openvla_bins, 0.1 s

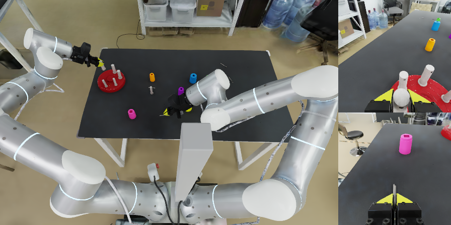R -14 7 1063, -70 43 58, -12 -86 50, 3. L -413 -298 1161, 68 14 72, 38 78 -50, 19. Camera 969, -1 -50 -87

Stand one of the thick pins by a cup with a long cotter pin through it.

127 128 126 128 128 128 0 128 128 128 128 128 128 0
